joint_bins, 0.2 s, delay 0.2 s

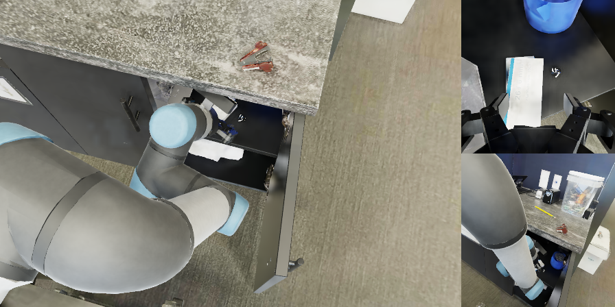R joints -196 -7 74 -187 -90 9, 787 -86 70, 47 -14 -87, -40 -91 -7, 70. Camera 379 -224 1075, 31 8 -95, 25 -97 0

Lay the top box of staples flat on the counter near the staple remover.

128 135 117 132 128 128 247
